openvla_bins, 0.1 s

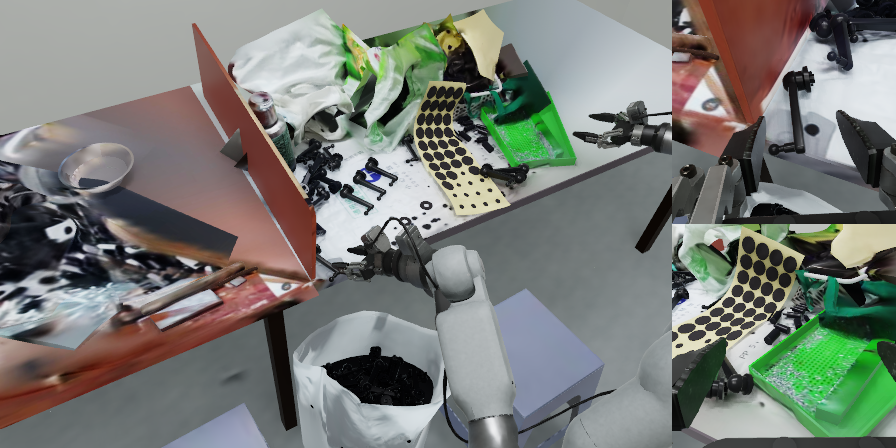R 607 -246 1362, -75 -27 60, 64 -54 55, 100. L 15 75 1188, -65 -1 76, 63 -57 53, 49. Camera 972, 0 -69 -72

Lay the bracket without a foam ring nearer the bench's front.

128 128 128 128 128 128 255 127 127 128 128 128 128 123
